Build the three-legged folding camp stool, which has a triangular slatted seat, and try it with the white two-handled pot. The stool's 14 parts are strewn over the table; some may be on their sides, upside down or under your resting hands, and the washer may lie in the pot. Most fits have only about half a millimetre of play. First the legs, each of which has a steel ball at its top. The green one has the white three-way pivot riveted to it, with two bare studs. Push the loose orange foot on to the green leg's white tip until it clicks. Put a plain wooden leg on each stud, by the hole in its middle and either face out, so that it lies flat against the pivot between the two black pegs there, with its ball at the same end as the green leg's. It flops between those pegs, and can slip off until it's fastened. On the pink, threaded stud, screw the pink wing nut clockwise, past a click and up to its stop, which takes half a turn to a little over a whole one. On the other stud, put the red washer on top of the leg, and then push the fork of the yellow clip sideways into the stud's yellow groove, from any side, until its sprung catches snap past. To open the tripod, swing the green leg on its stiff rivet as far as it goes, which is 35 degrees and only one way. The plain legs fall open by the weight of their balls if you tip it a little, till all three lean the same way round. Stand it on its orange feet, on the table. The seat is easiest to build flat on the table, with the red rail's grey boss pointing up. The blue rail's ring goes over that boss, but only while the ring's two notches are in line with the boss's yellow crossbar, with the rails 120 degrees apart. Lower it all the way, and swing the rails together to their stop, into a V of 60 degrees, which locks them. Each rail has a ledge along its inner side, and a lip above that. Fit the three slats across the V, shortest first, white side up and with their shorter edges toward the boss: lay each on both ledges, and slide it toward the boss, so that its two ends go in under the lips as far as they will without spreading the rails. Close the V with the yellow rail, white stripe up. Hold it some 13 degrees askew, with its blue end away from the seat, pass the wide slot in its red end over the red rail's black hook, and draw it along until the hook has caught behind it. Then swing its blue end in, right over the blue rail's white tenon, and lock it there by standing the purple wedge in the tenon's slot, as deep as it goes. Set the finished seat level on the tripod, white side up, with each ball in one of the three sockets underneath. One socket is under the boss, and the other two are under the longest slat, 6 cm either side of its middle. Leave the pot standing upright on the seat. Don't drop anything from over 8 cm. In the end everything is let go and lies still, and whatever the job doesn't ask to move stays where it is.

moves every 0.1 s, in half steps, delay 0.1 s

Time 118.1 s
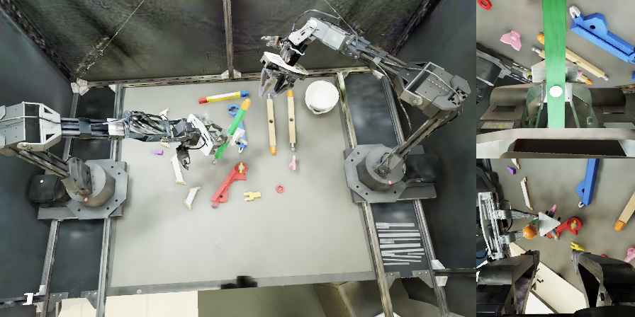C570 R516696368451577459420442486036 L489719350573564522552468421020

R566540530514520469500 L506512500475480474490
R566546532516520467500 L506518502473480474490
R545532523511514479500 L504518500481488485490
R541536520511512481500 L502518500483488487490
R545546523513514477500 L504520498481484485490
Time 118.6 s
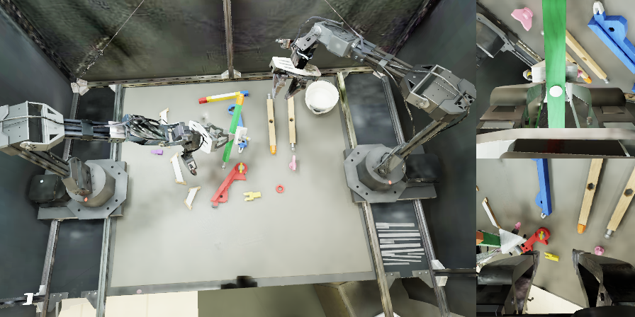C570 R528705373465589470408461491036 L491719350581554522553447434020

R541542522513514479500 L502520498483486487490
R537548520513512481500 L502520498485488487490
R535560518513510479500 L502520494483488485490
R537570518513510477500 L502520494481488485490
R523550511509506483500 L502516492487492489490
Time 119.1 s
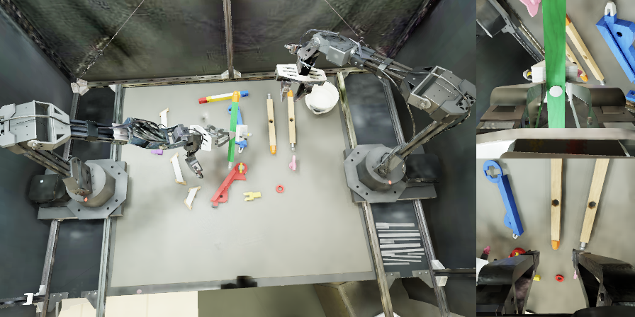C570 R536717377478595480403477496036 L492720352585546526552433447020

R521558509509506483500 L502516492487492489490
R525568510513506481500 L500518494483490485490
R527576512515508479500 L500518494481488483490
R523578509517506481500 L498516498479486483490
R521584509517504481500 L496518500479486481490
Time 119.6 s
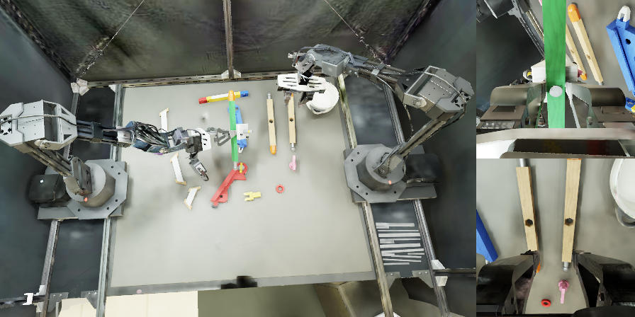C570 R541730380490599490401490500036 L492720353588538529547422459020

R518578507515502483500 L496516500481488481490
R512564505513502487500 L492514504479486479490
R510552503511502489500 L486512507475482474490
R506532502508500492500 L479510513476480470490
R504516500504500496500 L473508514476480470490
